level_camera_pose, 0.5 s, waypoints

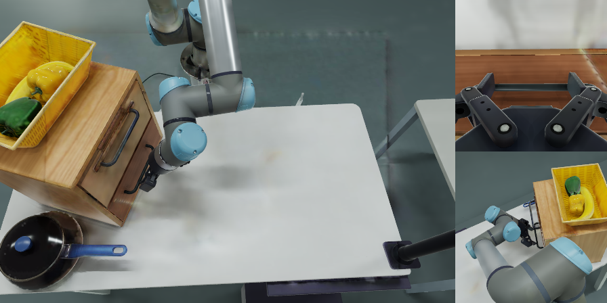R -244 798 364, -52 84 15, -28 0 -96, 88. Camera 887, -1 88 47, 100 1 0
R439699341448584515472500404088

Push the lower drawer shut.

R439699341447584515472500404088
